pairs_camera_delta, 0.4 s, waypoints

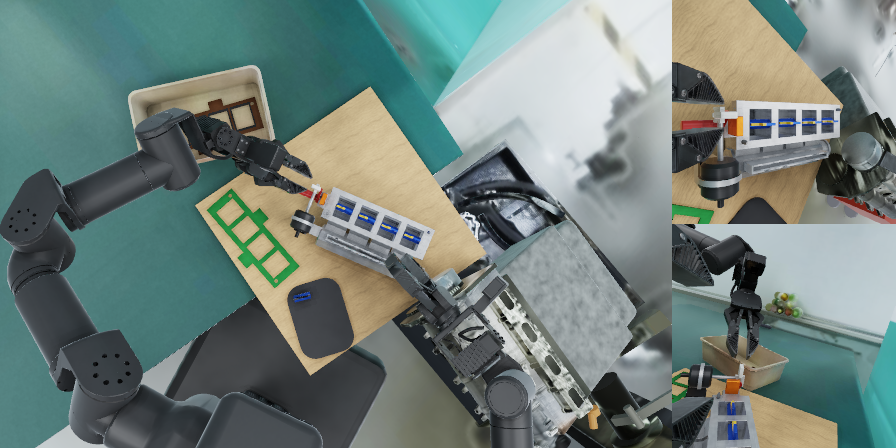R 112 56 1267, -63 -73 27, 34 5 94, 100. L -71 -91 1362, 65 31 69, -39 92 -5, 25. Camera 1532, 0 -5 -100

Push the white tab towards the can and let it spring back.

R: grip=+1 | L: position x=+4 y=+1 z=+4 rotation rx=-0.4 ry=+0.0 rz=+0.0 grip=-1
